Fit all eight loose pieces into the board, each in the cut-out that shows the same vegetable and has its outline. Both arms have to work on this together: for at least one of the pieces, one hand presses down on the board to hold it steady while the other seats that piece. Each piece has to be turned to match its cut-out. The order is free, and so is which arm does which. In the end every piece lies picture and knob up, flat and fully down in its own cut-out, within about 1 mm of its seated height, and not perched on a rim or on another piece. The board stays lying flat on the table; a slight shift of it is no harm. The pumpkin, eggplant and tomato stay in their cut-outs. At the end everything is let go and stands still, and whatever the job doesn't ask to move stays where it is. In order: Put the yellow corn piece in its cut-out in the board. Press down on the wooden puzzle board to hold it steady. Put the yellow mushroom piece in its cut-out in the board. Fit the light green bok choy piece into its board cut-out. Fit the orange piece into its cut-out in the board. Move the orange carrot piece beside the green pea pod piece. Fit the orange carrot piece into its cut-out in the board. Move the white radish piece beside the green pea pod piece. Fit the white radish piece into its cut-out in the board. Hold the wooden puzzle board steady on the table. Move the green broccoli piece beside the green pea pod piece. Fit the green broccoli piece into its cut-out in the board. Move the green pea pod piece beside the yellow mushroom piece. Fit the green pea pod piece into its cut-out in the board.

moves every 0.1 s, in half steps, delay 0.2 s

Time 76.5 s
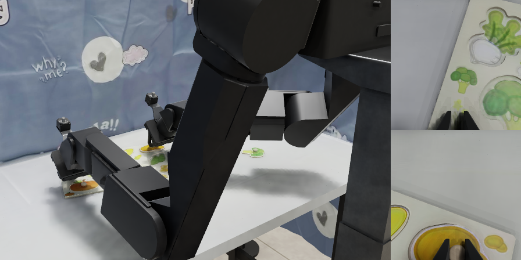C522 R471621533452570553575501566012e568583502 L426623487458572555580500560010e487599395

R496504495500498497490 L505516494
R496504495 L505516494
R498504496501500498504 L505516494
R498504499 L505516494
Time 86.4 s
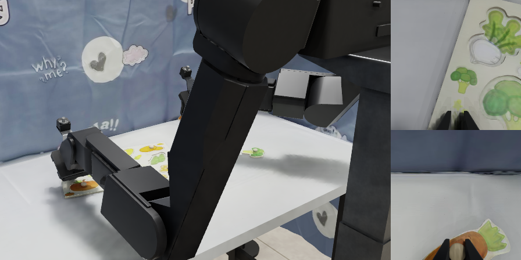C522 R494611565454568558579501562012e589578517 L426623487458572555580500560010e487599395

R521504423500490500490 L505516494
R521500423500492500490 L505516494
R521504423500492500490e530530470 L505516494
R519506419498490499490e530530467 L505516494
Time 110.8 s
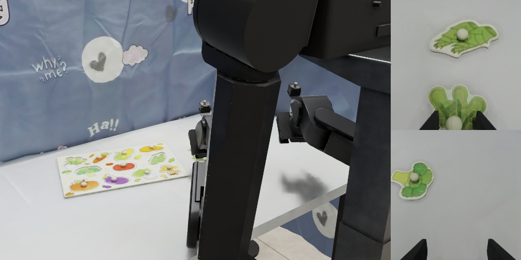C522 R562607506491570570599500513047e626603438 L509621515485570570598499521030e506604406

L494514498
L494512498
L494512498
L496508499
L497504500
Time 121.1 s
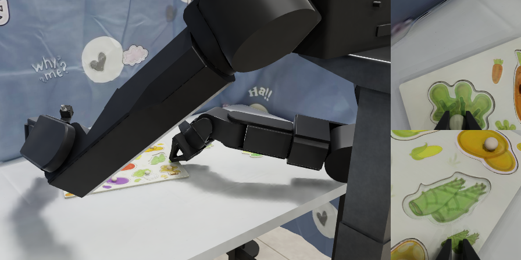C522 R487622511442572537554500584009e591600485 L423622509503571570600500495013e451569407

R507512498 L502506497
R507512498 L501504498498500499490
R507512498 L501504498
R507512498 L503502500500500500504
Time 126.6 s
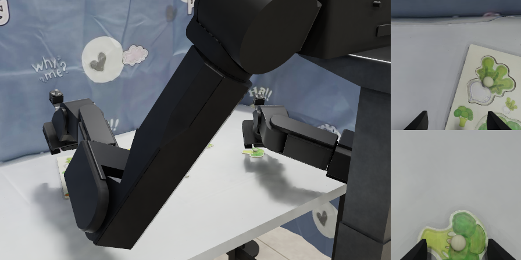C522 R544621527491571570599501512047e612605465 L421608493457571555579501561047e467587394

R499510512503500500484
R502506511501500498491
R501504508
R501502508
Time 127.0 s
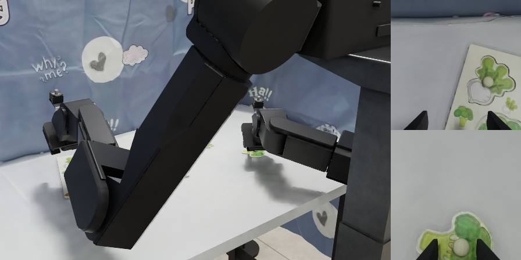C522 R543622527490571570599502512030e612605465 L421608493457571555579501561047e467587394

R500500510
R500500510
R500500510
R500498507
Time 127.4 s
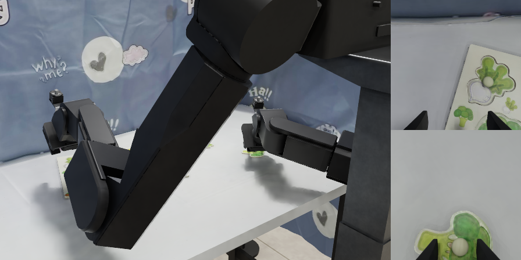C522 R544623528491571570599501512030e612605465 L421608493457571555579501561047e467587394

R498496506
hold
hold
hold
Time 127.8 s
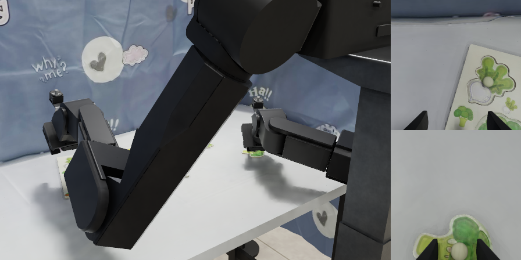C522 R544622528491571570599501512030e612605466 L421608493457571555579501561047e467587394

hold
R500500500500500500477
R500500500500500500477
R500500500501500498488
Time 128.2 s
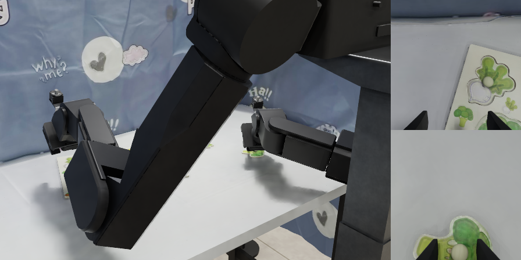C522 R544622528491571570599501512019e612605466 L421608493457571555579501561047e467587394

hold
hold
hold
R496478502505498504490
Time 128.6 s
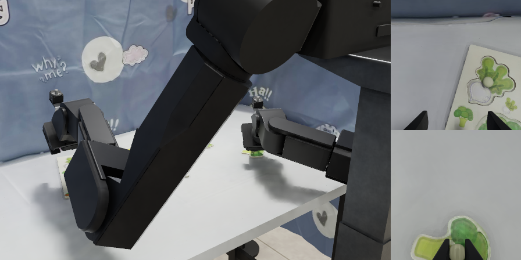C522 R544622529491571570599500512012e612605466 L421608493456571555579501561047e467587394

R492456507510498507490
R477444500508486506490
R462446491504470505490
R451460482503464502490
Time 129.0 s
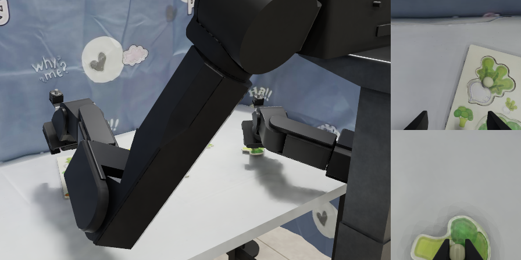C522 R542618529488569571599501515012e613605468 L421608493456571555579501561047e467587394

R450476477500464503490
R442488471499464502490
R445490473502464501490
R444494475500464500490
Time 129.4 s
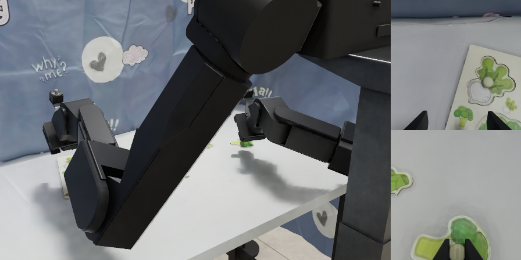C522 R533614525471569566592501539012e614603474 L421608493456571555579501561047e467587394

R447494474500466500490
R444496475500464500490
R445500473500464500490
R448504476500466500490e491492526
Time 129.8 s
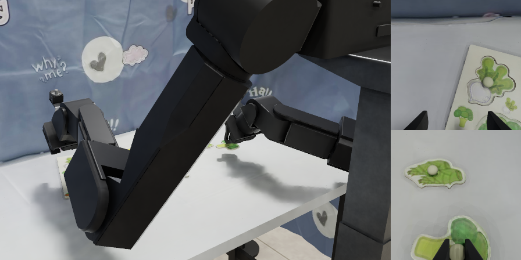C522 R521614520455570556579501562012e614602479 L421608493456571555579501561047e467587394

R449508474500466497490e487494523
R471506483500480497490
R476510489498484499490
R473518487498480499490
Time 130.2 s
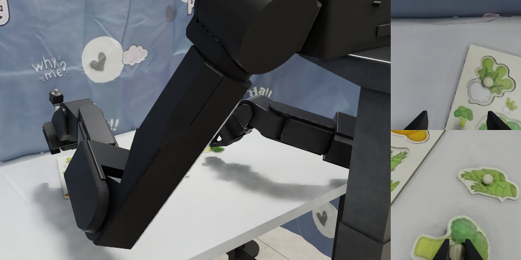C522 R512614516445570546564500577012e612600484 L421607493456571555579501561047e467587394

R474522488500480497490
R484514491500488497490
R496516495
R496518495
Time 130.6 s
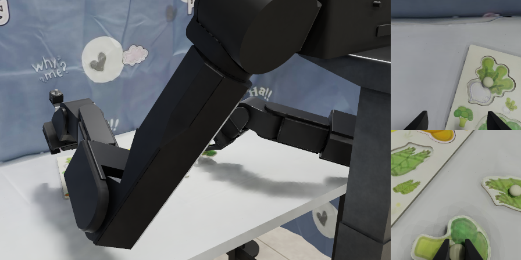C522 R508617515441571539555500583012e611599487 L421607493456571555579501561047e467587394

R499522494
R499522492
R500522490
R500522487
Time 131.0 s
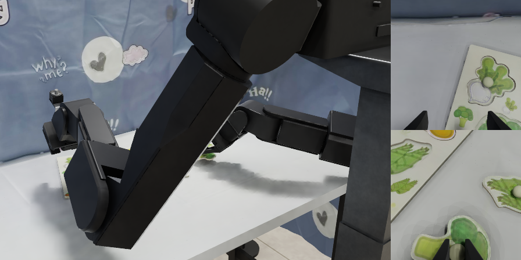C522 R507619516441570540555499583012e611599487 L421607493456571555579501561047e467587394

R501522486
R501516486
R501514486
R502512484
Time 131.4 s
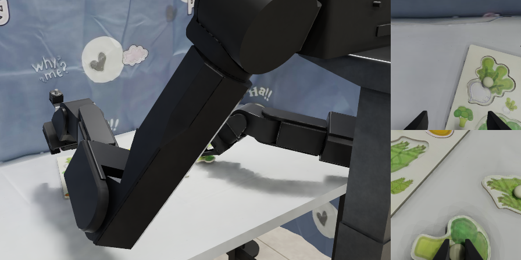C522 R507621516441570540555499583012e611599487 L421607493456571555579501561047e467587394

R502510484
R502510484
R501510486
R501508486
R500504490
R499502494
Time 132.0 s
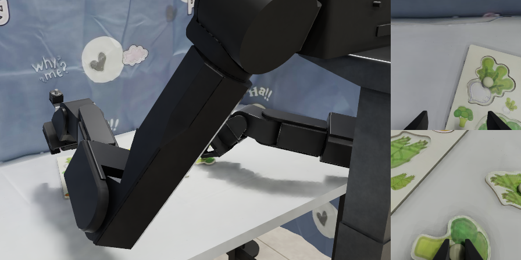C522 R507622515441571539555499584012e611599487 L421607493456571555579501561047e467587394

hold
hold
R500500500499500502514 L522504504500506500500
R500500500499500502506 L544506511501512498500
R500494503502500501507 L567512514498518499500
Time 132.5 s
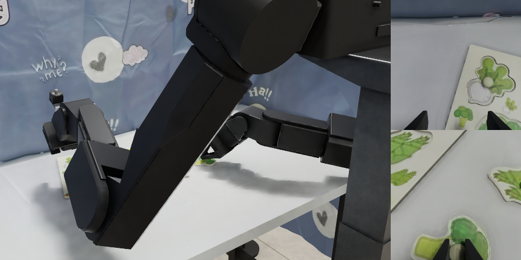C522 R507622514441571538554500584013e611599487 L422607493457571556580501560047e467587393

R499488504 L582524512497520498500
R498484503503500502500 L590528514497522498500
R495472506505500506506 L592526515497522498500
R491464508506500509506 L592522518498522499500
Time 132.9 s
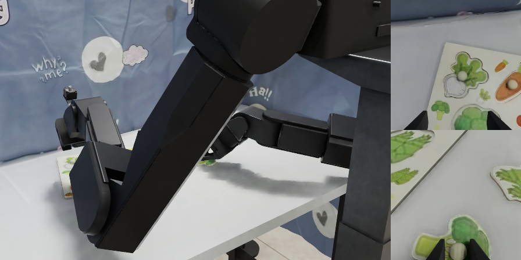C522 R507622514441571538554500584019e611599486 L432607496463570561586501551047e468588393

R492460511506500509500 L593522516498522499500
R494470511505502506500 L564520509497514498500
R513468500505508504523 L564520509500514497500
R530462490502512501523 L572520512498518499500
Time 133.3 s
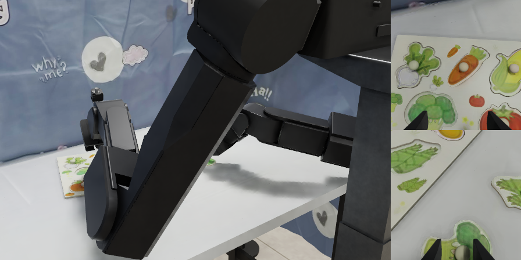C522 R507618514439568540555500584029e612600485 L447608499471570565592501539047e472591393

R538456474499512502513 L593526513497522498500
R525470484500508503500 L568520509497514498500
R527476478501508506500 L564518509498514499500
R547480475502514501500 L571518509498518499500
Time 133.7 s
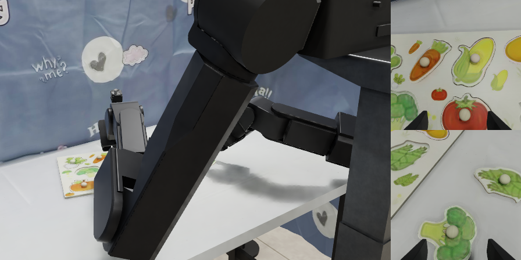C522 R513612511443568545561499579046e615601481 L458610502478570568596502529047e474592393

R559480459497516500500 L593522513498522496500
R533484470499508502500 L567520508498514496500
R531480476500508503500 L564518509498514499500
R545478474502514501500 L571520509497518500500
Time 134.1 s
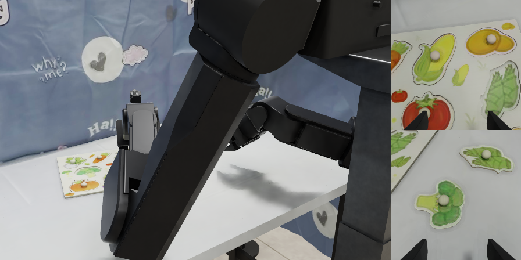C522 R522611506447570549568500574046e620602475 L469611505486571569598501519047e475593395

R558480456496516502500 L593522513497522498500
R534488465496508502500e520506450 L568518509500514497500
R527484471498508503500e516504449 L564516506500514497500
R542482474500514503500 L572520505498518499500
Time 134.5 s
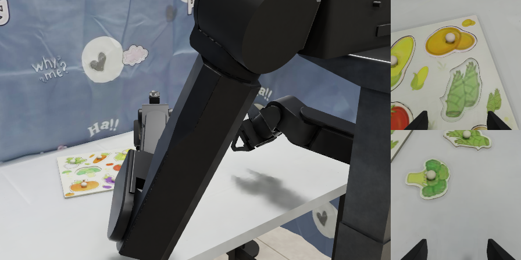C522 R532609500453571552573499568046e625602467 L480612507493571570600501509047e478594397

R557486465498518503500 L592520512497522498500
R537492478497510500500 L568516507497514498500e529514512
R517490485 L558518506498512499500e528514509
R514488495 L558524504498514496500
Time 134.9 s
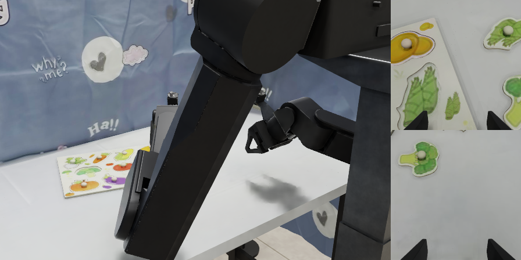C522 R541608494458572556579499561046e630602458 L492613510500571571600502498047e480595399

R519490492e519494475 L559526505497514498500
R520496490e519494472 L555528504496512499500
R518496496502504501500 L544528501496508499500
R508490506503504502500 L534526501497506498500
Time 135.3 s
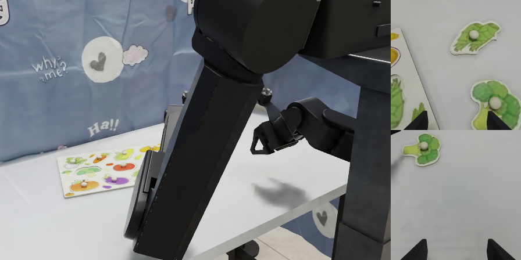C522 R543608491457572555579500562046e632602455 L500614512506570571599502489047e483596402

R505492506 L530526500495504496500
R502492507 L530530497494502498500
R502494507 L530528497
R502494507 L531528496
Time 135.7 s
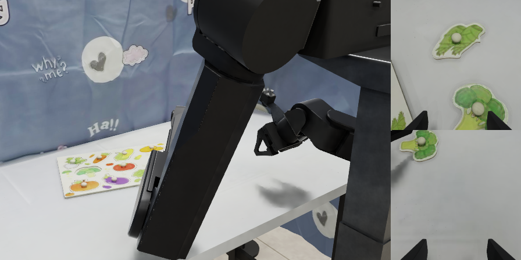C522 R544607491457571556579500561046e634601453 L504615513508570571599502487047e484597403

R502494504 L528530496
R500496503 L526528495
L519526495
L515522494
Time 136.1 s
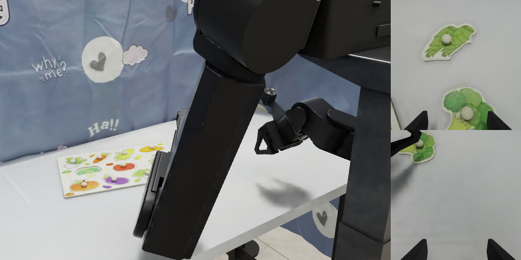C522 R544607492457571556579500561046e634601453 L507616513508570571599502487047e486598404

L512522494
L512522494
L512522494
L512516494
L507508498
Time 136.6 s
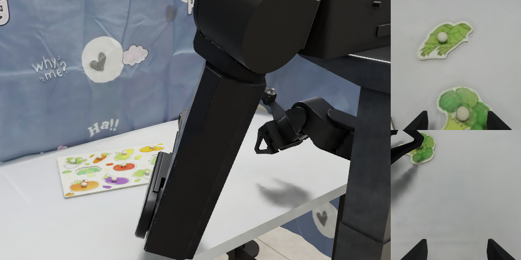C522 R544607492457571556580500561046e634601453 L508618513509571570599501487047e486598404

hold
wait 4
L501504508
L502506514
L501504516
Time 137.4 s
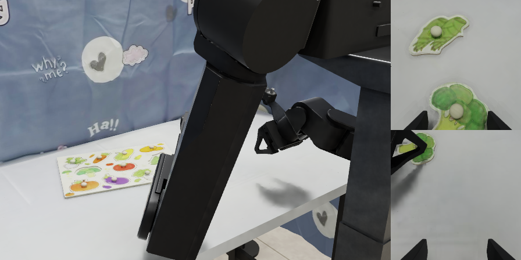C522 R544607492457571556580500561046e634601453 L509619513509571569599501487047e487598404

L497504510
L493504510
L493506510
L496504509502502501484
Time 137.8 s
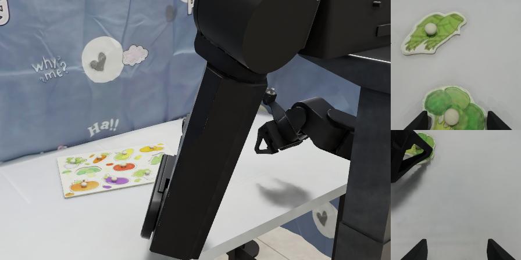C522 R544607492457571556580500561046e634601453 L510622514509572569599500487047e488599405

L496504509502502501484
L494500508502500501490
L495500506
L496500505
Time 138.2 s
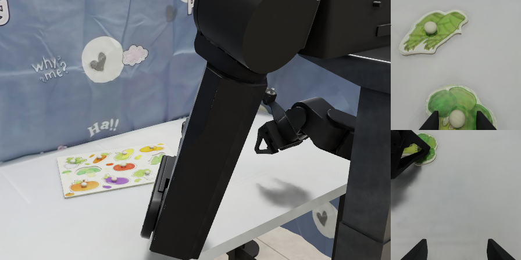C522 R544607492457571556580500561046e634601453 L510623515510571570599500486030e488599405

L495500504
L495500504
L495500504
L495500504
L496500502
hold
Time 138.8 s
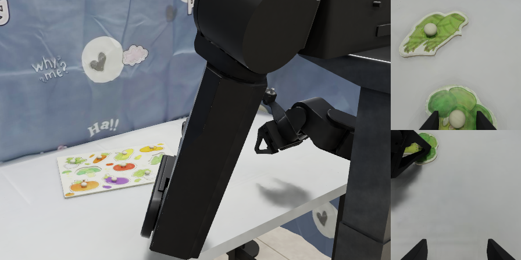C522 R544607492457571556580500561046e634601453 L509623515509571570599500486030e488598405

hold
hold
L497500500500500500478
L497498500500500500478
L498498499500500500488
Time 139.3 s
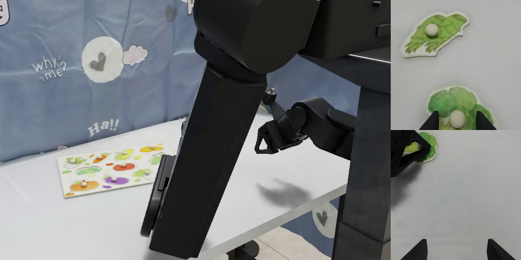C522 R544607492457571556580500561046e634601453 L509623515509571570599500486020e488598406

hold
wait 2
L499494502500500500504
L499488504503500500500
L500468510510500500500
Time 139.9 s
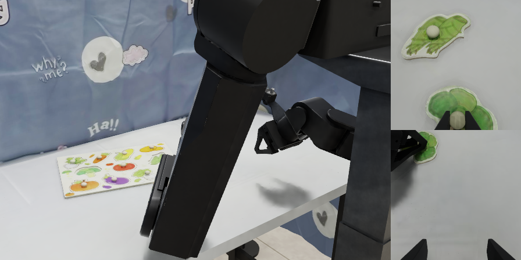C522 R544607492457571556580500561046e634601453 L509623515509571570599501486012e488598406

L499446514514500501500
L471440505512484501500
L442440496507470500500
L461458495507478498500
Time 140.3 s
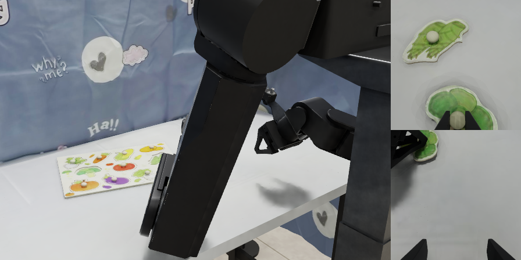C522 R544607492457571556580500561046e634601453 L507619516506569572599502490012e488598406

L463476492507480498500
L448490483502470497500
L459494484502476497500
L463490486502476497500
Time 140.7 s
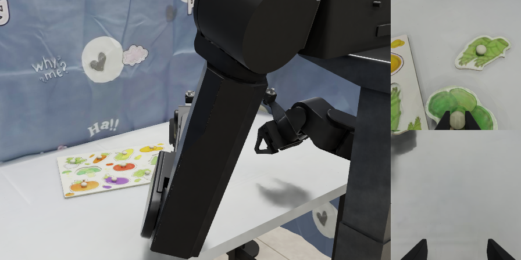C522 R544607492457571556580500561046e634601453 L494615514490568572599503512012e489599404

L449490484502468497500
L461490488504476495500
L461494485502478497500
L448494483502470497500
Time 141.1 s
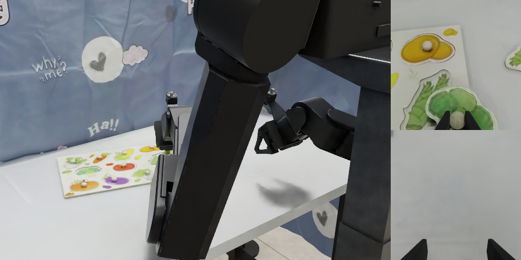C522 R544607492457571556580500561046e634601453 L485614512479569570596502527012e490600403

L459496484502476497500
L461500485502476497500
L448502483500468497500
L458506486498476496500
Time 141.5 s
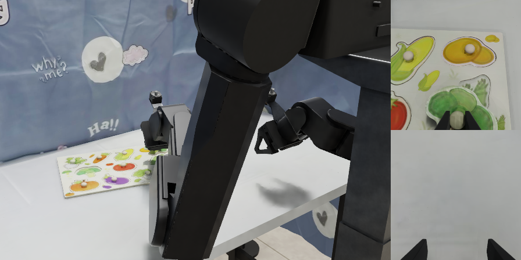C522 R544607492457571556580500561046e634601453 L475612509467567566590502544012e492600403

L457504487500476497500
L441500482500468497500e519504515
L454500490502476497500
L452496494502474497500
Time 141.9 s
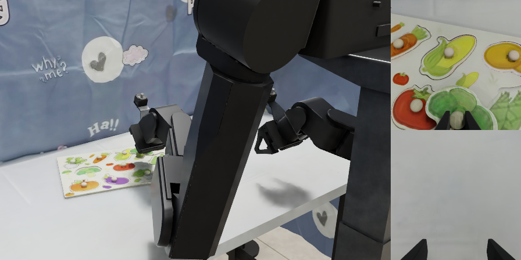C522 R544607492457571556580500561046e634601453 L464614505455569556579502561012e494601404

L438496488501468498500
L449492494501476498500
L448494493501474498500
L443500486501468498500
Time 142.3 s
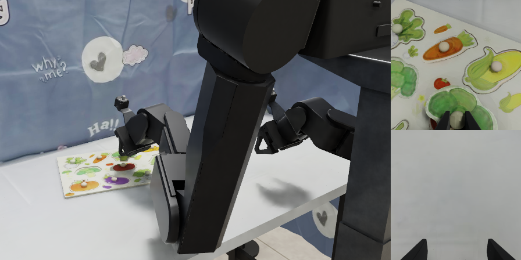C522 R544607492457571556580500561046e634601453 L454614502446570548567501574012e495601408

L453500492501476498500
L460504492501480498500
L463510489501478498500e489492517
L464510491498480499500e487490517
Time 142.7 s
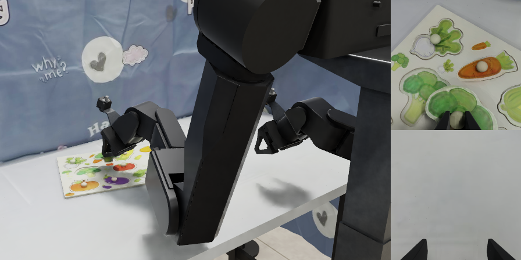C522 R544607492457571556580500561046e634601453 L445614499440570538554501584012e494600411

L468504496500486500500
L480502497500490500500
L483508492500494500500
L489508494
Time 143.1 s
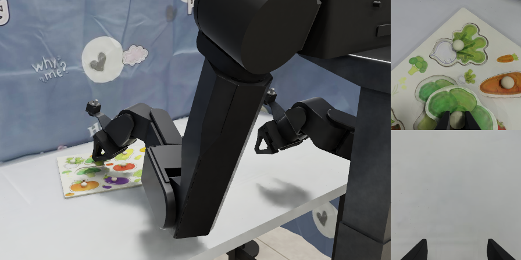C522 R544607492457571556580500561046e634601453 L440616498437571530544501590012e493599414

L488510493
L489512492
L490516490
L491516488e490498490
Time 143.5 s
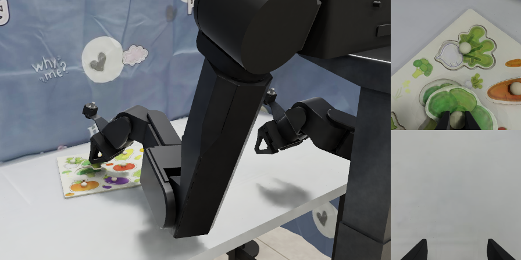C522 R544607492457571556580500561046e634601453 L438618497436571530544501590012e493598414

L493512490e489498492
L488506489
L492504491
L496504495
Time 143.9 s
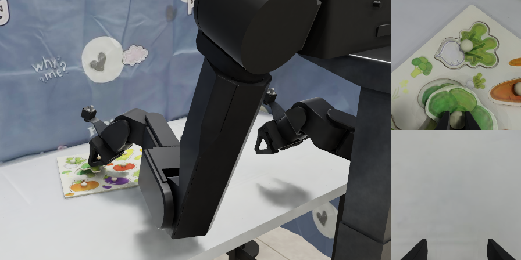C522 R544607492457570556580500561046e634601453 L437619497437571531543500590012e492598413

L496502495
L496502495
L496500495
L496502495
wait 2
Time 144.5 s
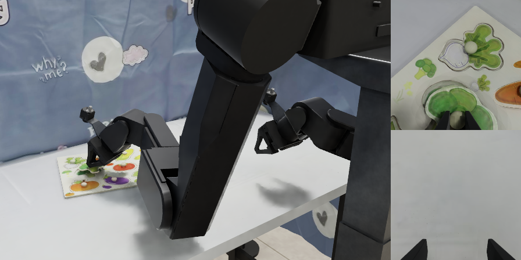C522 R544607492457571556580500561046e634601453 L437619497436571530543500590012e492598413

hold
L498506499500498500500
L496512499
L494518498
L495514496
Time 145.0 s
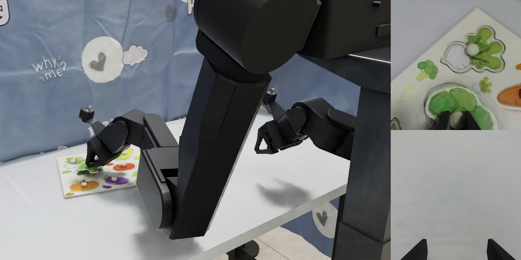C522 R544607492457571556580500561046e634601453 L436620497435570530543500590012e491598413

L495510496
L496508495
L496510492
L496510492
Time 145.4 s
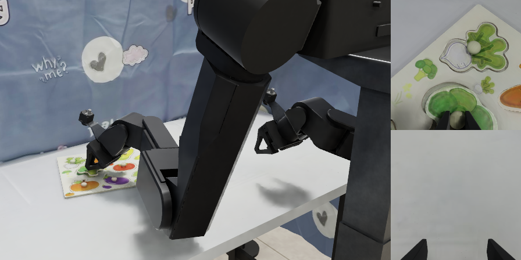C522 R544607492457571556580500561046e634601453 L436621497436570530543500590012e491598413

L496510492
L496508492
L496508492
L496508492
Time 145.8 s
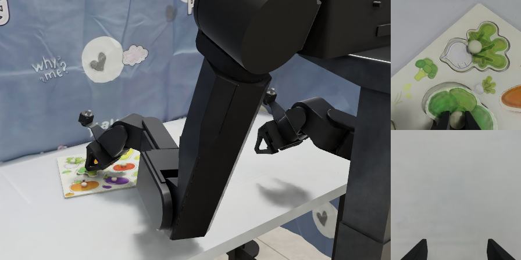C522 R544607492457571556580500561046e634601453 L436622496436570531543500590012e492598412

L496508492
L498508493
L498508493
L499508494
L499508494
L501508496
L498506496
L497502498499498502500
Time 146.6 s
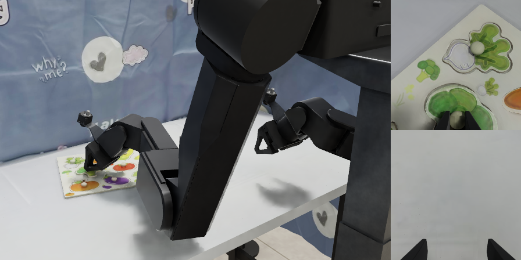C522 R544607492457571556580500561046e634601453 L435622496435570531543500590012e492598412

L497502498
L496504499499498504500
L496504499
hold
